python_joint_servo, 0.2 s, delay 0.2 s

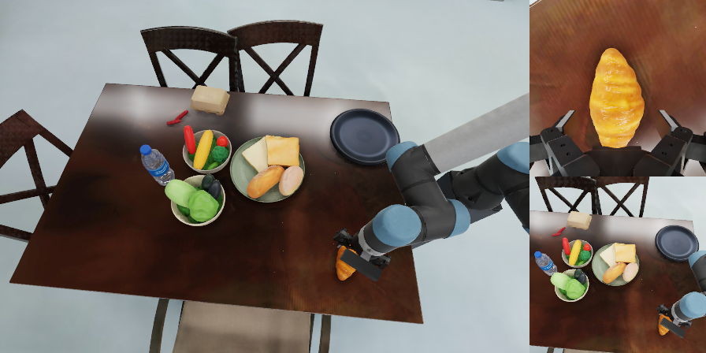R joints -165 -74 118 -135 -90 -45, 449 258 59, 1 0 -100, 87 -50 0, 85. Camera 695 431 854, 3 -45 -89, -100 -7 0
arm.servo_j([-2.883, -1.288, 2.065, -2.351, -1.570, -0.792])
arm.gripper.move(0.085)

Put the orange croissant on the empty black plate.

arm.servo_j([-2.883, -1.232, 2.089, -2.430, -1.571, -0.792])
